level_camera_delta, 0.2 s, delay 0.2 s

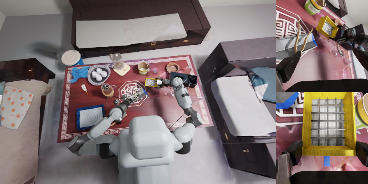R 179 1285 619, -54 76 37, 11 -38 92, 86. L -23 1139 411, 50 57 65, 70 -71 9, 100. Camera 1411, 0 93 37, 100 0 0

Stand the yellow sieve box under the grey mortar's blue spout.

R529560497460473489459 L498504499499500501501
